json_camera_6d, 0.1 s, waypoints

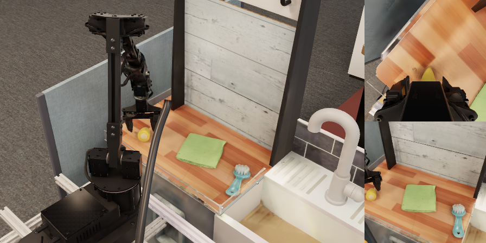R -101 10 1220, -1 77 63, 100 -1 2, 49. Camera 778, 0 -80 -60
{"arm": {"position": [-0.101, 0.010, 1.220], "rotation": [-0.018, -0.635, 0.772, 1.000, -0.006, 0.017], "gripper": 0.049}}

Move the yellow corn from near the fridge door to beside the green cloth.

{"arm": {"position": [-0.099, 0.022, 1.223], "rotation": [0.012, -0.606, 0.795, 1.000, 0.005, -0.011], "gripper": 0.049}}
